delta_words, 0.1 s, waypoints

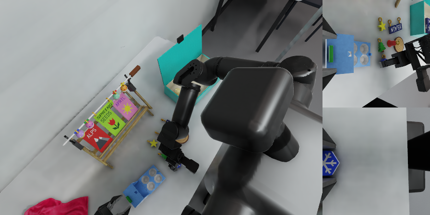R 88 971 139, 22 96 -16, -58 0 -81, 47. L -155 824 -39, 54 66 53, 70 0 -71, 47. Camera 989, 0 90 44, 100 0 0

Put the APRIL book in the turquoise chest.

R left 14 up 60 away 14 tipaway 0 open 4 L right 0 tipaway 0 open 1
